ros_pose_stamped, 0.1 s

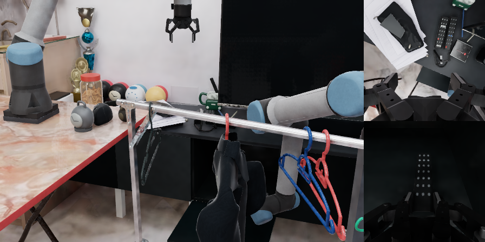R 463 -184 273, 79 -6 -62, -7 -100 0, 34. L 524 175 954, 0 0 -100, 34 -94 0, 85. Camera -1286 -336 1213, 91 26 -32, 27 -96 0
right_pose: {position: {x: 0.4625, y: -0.1841, z: 0.2730}, orientation: {x: 0.898, y: -0.032, z: 0.438, w: 0.015}}
right_gripper: {position: 0.0340}
left_pose: {position: {x: 0.5238, y: 0.1749, z: 0.9536}, orientation: {x: -0.985, y: -0.173, z: 0.001, w: 0.001}}
left_gripper: {position: 0.0848}

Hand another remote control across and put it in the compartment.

right_pose: {position: {x: 0.4649, y: -0.1850, z: 0.2645}, orientation: {x: 0.899, y: -0.031, z: 0.437, w: 0.017}}
right_gripper: {position: 0.0000}
left_pose: {position: {x: 0.5237, y: 0.1749, z: 0.9534}, orientation: {x: -0.985, y: -0.172, z: 0.001, w: 0.001}}
left_gripper: {position: 0.0850}
